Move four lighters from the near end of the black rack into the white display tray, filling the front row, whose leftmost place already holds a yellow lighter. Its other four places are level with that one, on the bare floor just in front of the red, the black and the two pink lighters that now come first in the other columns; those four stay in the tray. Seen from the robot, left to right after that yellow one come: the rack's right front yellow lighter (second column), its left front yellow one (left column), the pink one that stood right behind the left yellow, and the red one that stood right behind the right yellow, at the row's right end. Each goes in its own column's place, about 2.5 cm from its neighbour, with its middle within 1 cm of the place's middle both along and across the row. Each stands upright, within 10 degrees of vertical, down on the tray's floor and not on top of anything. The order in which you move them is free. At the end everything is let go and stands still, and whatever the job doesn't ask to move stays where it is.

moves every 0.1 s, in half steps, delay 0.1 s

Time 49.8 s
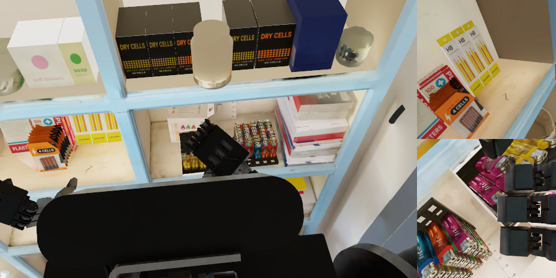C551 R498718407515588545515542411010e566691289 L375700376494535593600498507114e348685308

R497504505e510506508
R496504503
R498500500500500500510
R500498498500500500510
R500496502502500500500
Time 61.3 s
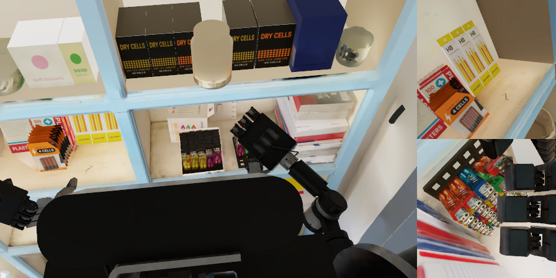C551 R528711411518587546511545411010e578695289 L375700376494535593600498507114e348685308

R453498471e492496479
R440500477498498500500e487494486
R431502483498496500500
R428504488
R440504494
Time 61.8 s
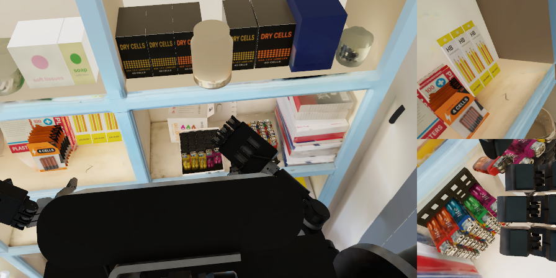C551 R514712405517587546514544411010e573693284 L375700376494535593600498507114e348685308

R451504498498498502500e490500510
R467502501e504506511
R484504501
R494502501
hold
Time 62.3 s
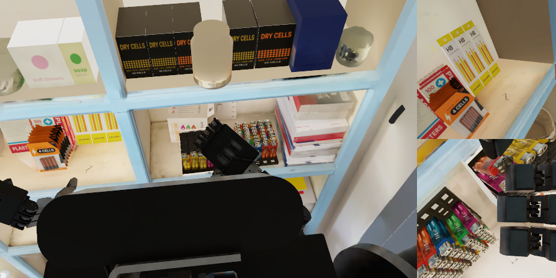C551 R504713404516587546515544411010e570692285 L375700376494535593600498507114e348685308

hold
hold
R499506504
R497514507502498500500
R496520511
R499520515
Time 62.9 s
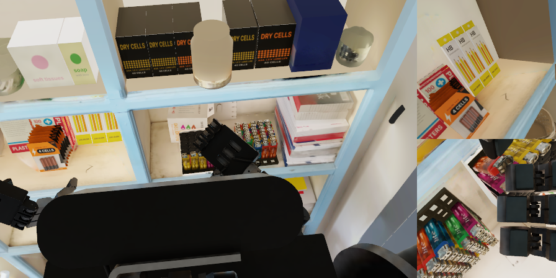C551 R503715405516587546515544412010e569692286 L375700376494535593600498507114e348685308

R498514513
R498508511
R499504506
R501502504
R502502500500500500511
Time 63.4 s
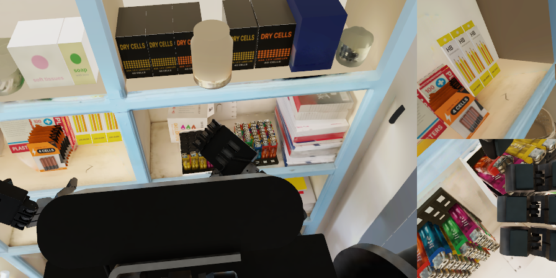C551 R503718407516587546515544412010e568692289 L375700376494535593600498507114e348685308

R502500500500500500511
R501496504502500500500
R501492506504500501500e509506506
R499490515504498501500e509506514
R497490525504498501500
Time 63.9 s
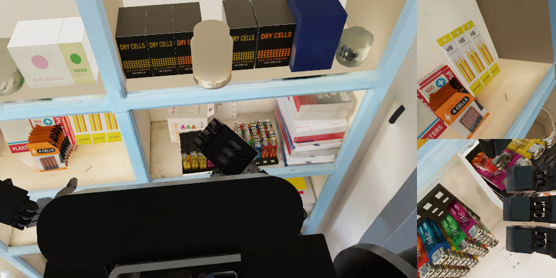C551 R503717409515586548515546413020e569693290 L375700376494535593600498507114e348685308

R497492525506500499500
R497496523
R497496517
R500496510
hold
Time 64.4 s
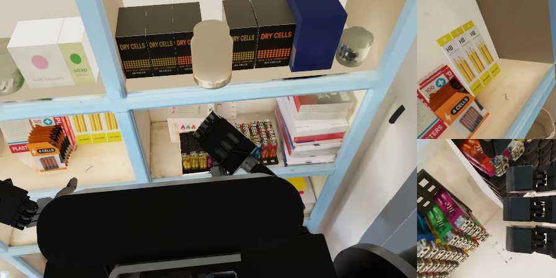C551 R502715414516585551516549414020e569693295 L375700376494535593600498507114e348685308

hold
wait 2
R501492494
R500482488498498500500
R498476472496498501511
R497472458498498498511
